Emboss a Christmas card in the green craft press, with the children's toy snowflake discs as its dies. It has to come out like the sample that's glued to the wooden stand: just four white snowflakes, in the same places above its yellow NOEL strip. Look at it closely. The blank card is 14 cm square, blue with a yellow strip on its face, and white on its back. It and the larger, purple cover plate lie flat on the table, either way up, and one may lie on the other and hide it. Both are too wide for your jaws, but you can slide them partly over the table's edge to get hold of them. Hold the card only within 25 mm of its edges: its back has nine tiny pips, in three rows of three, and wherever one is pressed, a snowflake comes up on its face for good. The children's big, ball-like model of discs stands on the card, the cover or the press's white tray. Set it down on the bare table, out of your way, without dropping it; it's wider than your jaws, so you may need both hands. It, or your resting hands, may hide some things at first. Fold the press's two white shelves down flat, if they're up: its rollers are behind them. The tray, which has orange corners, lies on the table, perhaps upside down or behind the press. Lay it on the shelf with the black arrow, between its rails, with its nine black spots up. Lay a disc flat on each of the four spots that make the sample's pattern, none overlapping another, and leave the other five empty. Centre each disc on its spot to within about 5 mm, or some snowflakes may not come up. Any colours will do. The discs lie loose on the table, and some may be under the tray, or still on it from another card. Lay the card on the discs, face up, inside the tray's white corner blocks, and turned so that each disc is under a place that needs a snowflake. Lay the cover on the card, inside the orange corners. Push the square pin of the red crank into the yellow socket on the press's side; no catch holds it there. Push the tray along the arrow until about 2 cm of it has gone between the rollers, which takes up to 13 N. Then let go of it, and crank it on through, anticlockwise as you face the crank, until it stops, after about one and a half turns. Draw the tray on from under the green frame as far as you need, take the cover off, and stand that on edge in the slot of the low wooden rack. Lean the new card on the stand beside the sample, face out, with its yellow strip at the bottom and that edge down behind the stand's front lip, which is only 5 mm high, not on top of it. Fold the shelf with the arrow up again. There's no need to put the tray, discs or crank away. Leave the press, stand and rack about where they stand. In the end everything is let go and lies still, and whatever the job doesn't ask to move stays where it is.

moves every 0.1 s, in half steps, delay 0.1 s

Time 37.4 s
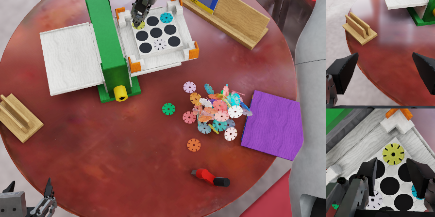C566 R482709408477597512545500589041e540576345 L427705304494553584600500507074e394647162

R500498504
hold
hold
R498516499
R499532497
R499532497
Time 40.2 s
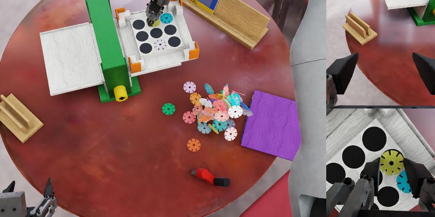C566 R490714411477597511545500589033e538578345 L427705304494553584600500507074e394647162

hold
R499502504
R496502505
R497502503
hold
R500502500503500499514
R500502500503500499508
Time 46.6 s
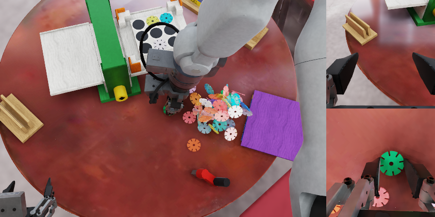C566 R500739359483599502510500599032e541579346 L427705304494553584600500507074e394647162

R501468496
R504482495
R503494497
R504500495
hold
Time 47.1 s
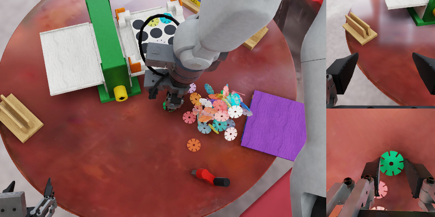C566 R500734359483599502510499599032e543575344 L427705304494553584600500507074e394647162

hold
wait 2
R496472509500496500500
R491444518500492500500
R482414536504488501500
R481398544502484501500
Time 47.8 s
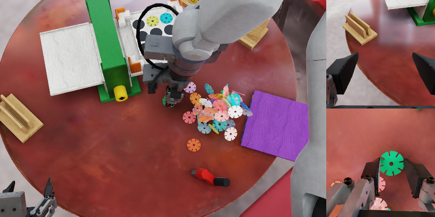C566 R499724361483599500505501600032e544570342 L427705304494553584600500507074e394647162

R472408573502474501500e519464478
R462424599504466501500e504492495
R451454616505462504500
R444478626505456504500
R451494620504458501500
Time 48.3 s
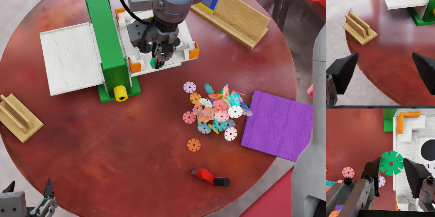C566 R490709381483598494472502596032e542568340 L427705304494553584600500507074e394647162

R452494619504462500500
R465510585504474501500e468568528
R476524557506486502500e485558522
R489530522
R493524508
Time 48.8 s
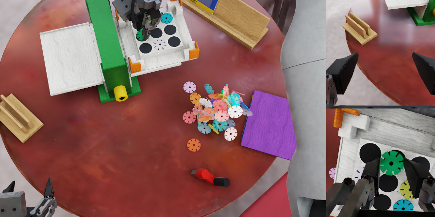C566 R484712398485599492453500588032e534581346 L427705304494553584600500507074e394647162

R496514505
R497504503
R495500502
R495500502
R495500502
R497500503
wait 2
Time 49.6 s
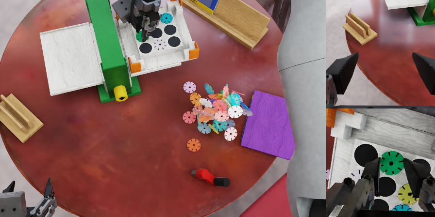C566 R483714399485599492453499588032e533583347 L427705304494553584600500507074e394647162

hold
hold
R498500499500500500514
R500500500500500500508
hold
hold
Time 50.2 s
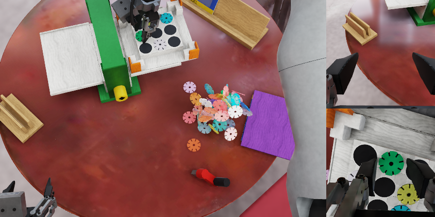C566 R483714399485599492452499588041e533582346 L427705304494553584600500507074e394647162

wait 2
R502476494500502500508
R504452489500504500508
R523460451499514497505
R541484411498526495500
R552498377496530494500
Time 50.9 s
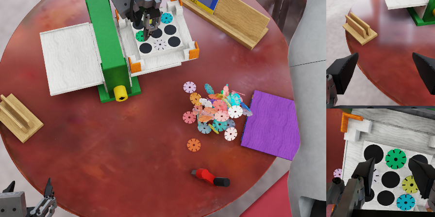C566 R485707394485599495460498592048e538575343 L427705304494553584600500507074e394647162

R554498367497532492500e580442471
R557502364495532492500e585458475
R547504362495532496500
R549510364495532496500
R555518365496530494500
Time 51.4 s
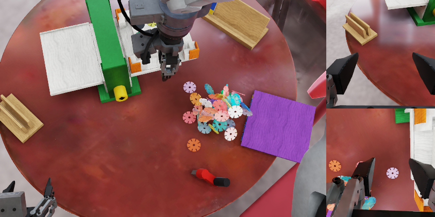C566 R498707365489599500491499600048e555562337 L427705304494553584600500507074e394647162

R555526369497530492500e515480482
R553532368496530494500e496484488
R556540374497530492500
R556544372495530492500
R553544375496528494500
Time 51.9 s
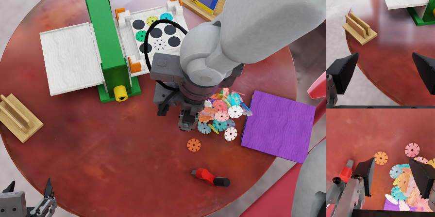C566 R511715336494600502521499598048e559560335 L427705304494553584600500507074e394647162

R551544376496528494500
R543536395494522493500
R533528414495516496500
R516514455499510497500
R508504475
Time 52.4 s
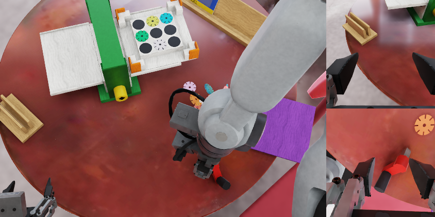C566 R520724314498600502542499591048e557569341 L427705304494553584600500507074e394647162

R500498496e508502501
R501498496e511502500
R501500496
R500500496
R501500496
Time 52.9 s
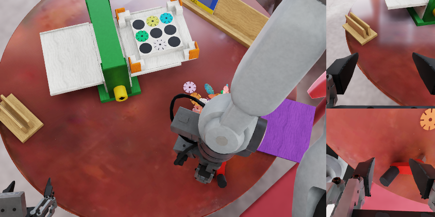C566 R521724312499600502542499591048e558571342 L427705304494553584600500507074e394647162

R501498496
R501498496
R501500496
R502500494
R502500494
R501500496
R508498501497520501500
R516498504497540501500
R519500512500550500500
R520500510500556500500
R519500512500558500500
R520500510498558499500e580532493
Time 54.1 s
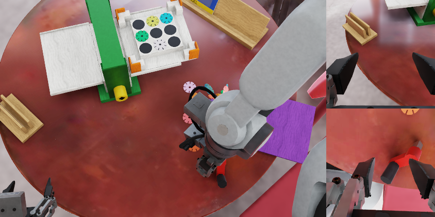C566 R525724315499600502578499562048e570574341 L427705304494553584600500507074e394647162

R519498512499558502500e594540490
R514498514499558502500
R517500511500558500500
R518500515500558500500e603564472
R517500511499550502500e613578464
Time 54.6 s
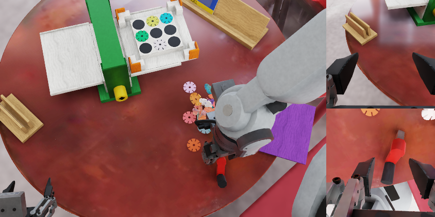C566 R530724318501600502598499518048e586581339 L427705304494553584600500507074e394647162

R505500508500546504500
R505498504499526502500
R502500501498506499500e521518491
Re513514494
R496500499
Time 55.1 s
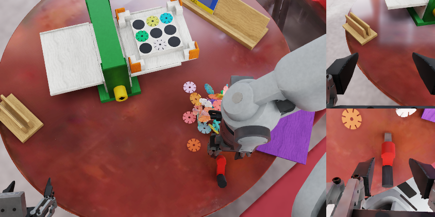C566 R532724320501600501600499493048e602592333 L427705304494553584600500507074e394647162

hold
hold
hold
R498520499499500502489
R496540499499500502489
R498542499500500500492e505548508
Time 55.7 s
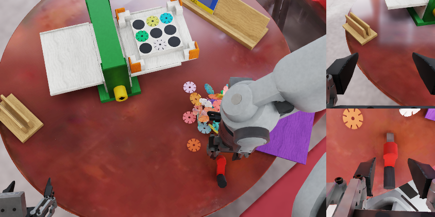C566 R531727320500600501600500493042e602595334 L427705304494553584600500507074e394647162

R497534501e512550502
R496524499499502502463
R499518502499500502463
R499508502500500500476
R501508503500500500479e516522491
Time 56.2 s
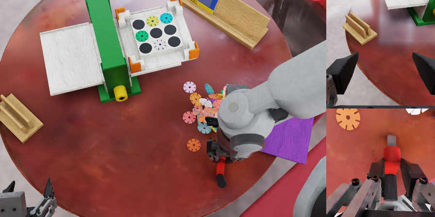C566 R531733320500600501600500494022e602602335 L427705304494553584600500507074e394647162

R501506503500502500479e525528486
R502506501499504502479
R502498501
R504488501
R502470501
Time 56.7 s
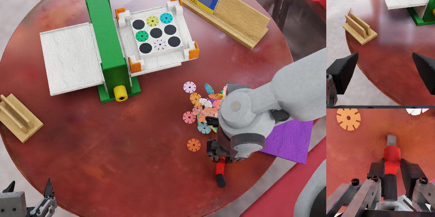C566 R531732320500600501600500493022e607607332 L427705304494553584600500507074e394647162

R494454498
R493468497
R492488499
hold
hold
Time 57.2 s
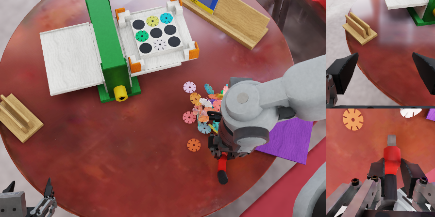C566 R531726320499600501600501493022e615612323 L427705304494553584600500507074e394647162

hold
R486500499512500513490
R471500502525502525490
R465498486524506531490e570578396
R460498487527506534490
R479500483514504520490e528518451 Le500500500
R497502480e502488501 Le500500500
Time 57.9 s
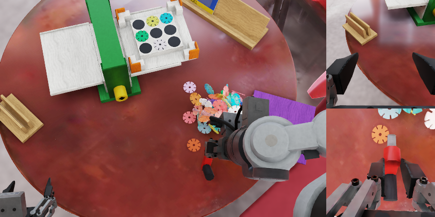C566 R523726322478594524597525493022e626623309 L427705304494553584600500507074e394647162

Re492480520 Le500500500
Re490480520 Le500500500
Re492484516 Le500500500
Re492486514 Le500500500
hold
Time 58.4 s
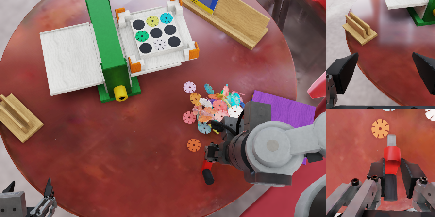C566 R523726321477594524596526493022e625620311 L427705304494553584600500507074e394647162

hold
hold
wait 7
R485502511510502513490
R472504521523504524490
R476510517524506527490
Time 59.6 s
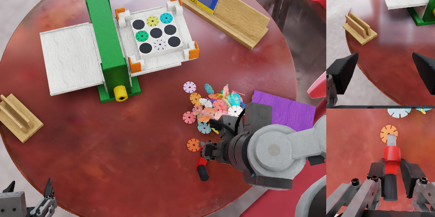C566 R518725325467588533593536494022e625621310 L427705304494553584600500507074e394647162

R477514515524504527490
R478514519525504525490
R474514522527504525490e546594393
R463514522525506529490e543618362
R459514529523506528490
